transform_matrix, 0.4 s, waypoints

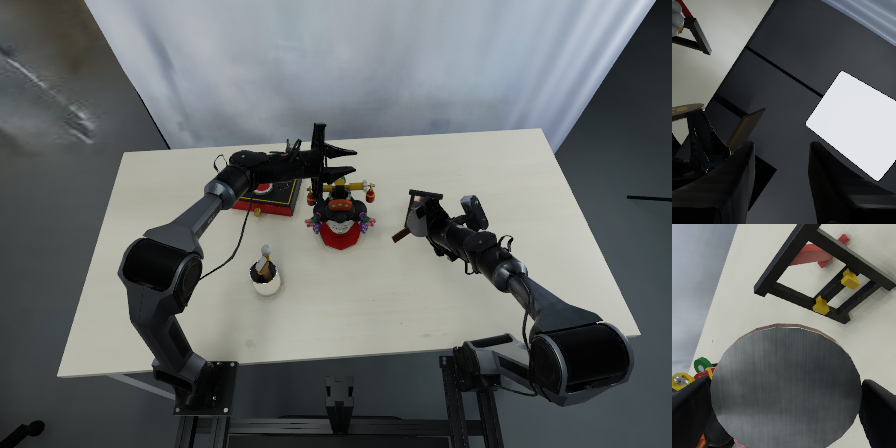R 307 -222 168, 73 25 -64, -50 -44 -75, 82. L 381 -45 310, 27 -93 -27, 54 -9 84, 28. Camera -161 4 934, 53 -2 -85, -5 -100 -1
right matrix: 0.463 -0.503 0.730 0.307 -0.865 -0.437 0.248 -0.222 0.195 -0.746 -0.637 0.168; gripper: 0.082
left matrix: 0.801 0.536 0.267 0.381 0.367 -0.087 -0.926 -0.045 -0.473 0.839 -0.267 0.310; gripper: 0.028

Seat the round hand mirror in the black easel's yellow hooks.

right matrix: 0.449 -0.468 0.761 0.343 -0.650 -0.756 -0.082 -0.261 0.613 -0.458 -0.644 0.128; gripper: 0.069
left gripper: 0.029
